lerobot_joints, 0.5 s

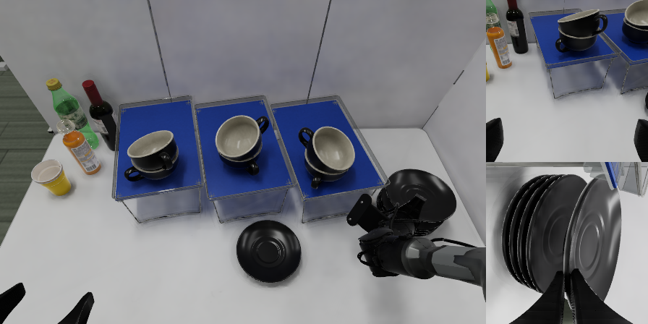R joints 24 98 -32 -92 53 54, 332 -351 112, 60 -59 -54, 39 -37 84, 4. L joints -3 0 -29 -5 58 2, 115 281 272, 89 -13 -44, -13 -99 4, 101. Camera 1 8 732, 61 0 -79, 0 -100 0
{"right_j1.pos": 24.5, "right_j2.pos": 98.1, "right_j3.pos": -31.7, "right_j4.pos": -92.3, "right_j5.pos": 53.5, "right_j6.pos": 53.9, "right_grip.pos": 4, "left_j1.pos": -3.2, "left_j2.pos": -0.5, "left_j3.pos": -28.8, "left_j4.pos": -5.4, "left_j5.pos": 58.1, "left_j6.pos": 2.0, "left_grip.pos": 100}

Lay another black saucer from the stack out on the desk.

{"right_j1.pos": 26.3, "right_j2.pos": 96.0, "right_j3.pos": -28.1, "right_j4.pos": -91.9, "right_j5.pos": 54.6, "right_j6.pos": 56.0, "right_grip.pos": 0, "left_j1.pos": -3.2, "left_j2.pos": -0.5, "left_j3.pos": -28.8, "left_j4.pos": -5.4, "left_j5.pos": 58.1, "left_j6.pos": 2.0, "left_grip.pos": 100}
